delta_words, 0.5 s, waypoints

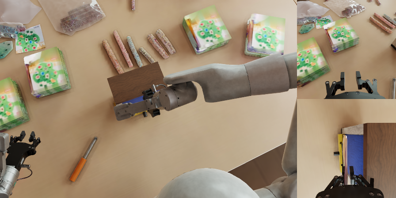R -8 948 260, -33 93 15, -34 -27 90, 7. L -388 932 151, 5 56 83, 100 1 -6, 24. Camera 1126, 0 96 28, 100 0 0

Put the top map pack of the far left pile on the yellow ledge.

R down 1 away 1 tipaway 0 open 15 L right 0 tipaway 0 open 1
